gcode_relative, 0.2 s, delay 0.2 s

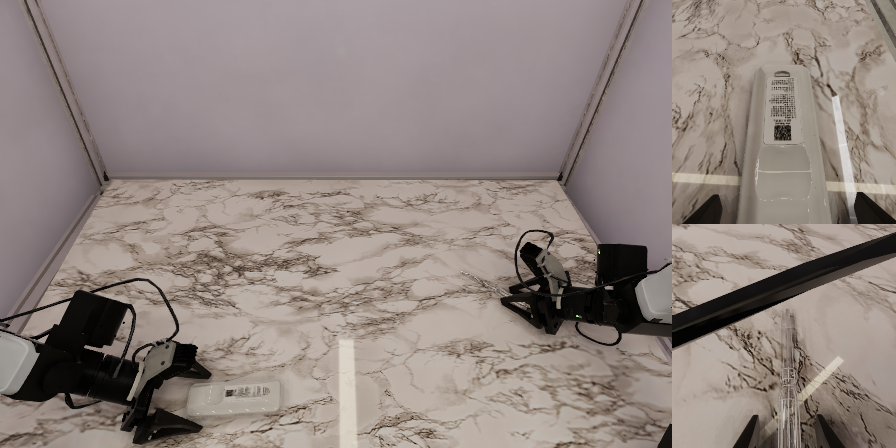R 357 -323 13, 58 64 -50, 74 -67 0, 35. L 160 203 15, 4 -84 -54, -100 -6 1, 80. Camera -167 13 628, 76 -2 -64, -1 -100 1

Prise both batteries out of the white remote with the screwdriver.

T1 G91 G1 X0.0 Y-0.9 Z-1.9 A0.0 B0.9 C-0.5 S0.0
T2 G91 G1 X-0.4 Y-0.4 Z-0.4 A0.0 B0.1 C0.2 S40.3
